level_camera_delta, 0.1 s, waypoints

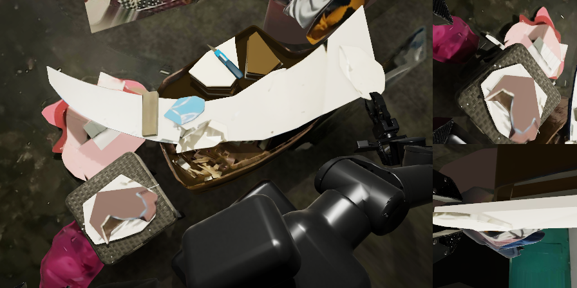R 579 1095 422, -19 19 96, -9 -98 18, 13. L -465 939 -190, 3 87 50, 100 1 -7, 82. Camera 1142, 0 98 22, 100 0 0

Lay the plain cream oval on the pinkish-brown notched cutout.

R500502498499500501487 L500500500500500500500
